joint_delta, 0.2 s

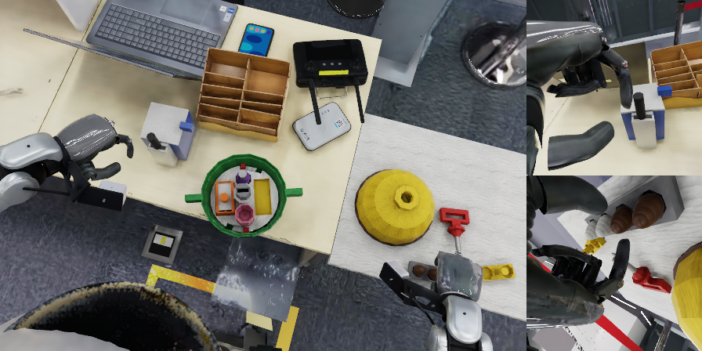R joints 11 -31 0 -91 69 9 6, 311 -444 45, 1 -21 -98, 100 4 0, 35, tips 68 126 82, 21 161 114, 8 114 53, -11 115 52, -33 111 53. L joints -19 54 -35 -113 -27 -17 6, 345 254 208, 6 -35 -94, -80 54 -25, 22, tips 45 -113 92, 15 -138 114, -6 -101 57, -21 -103 55, -45 -99 55. Camera 157 -85 1002, 28 7 -96, 26 -97 0

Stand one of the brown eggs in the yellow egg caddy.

R483507509544508470489498t500500500i500499500 L500500500500500500500504t500500499i500501500
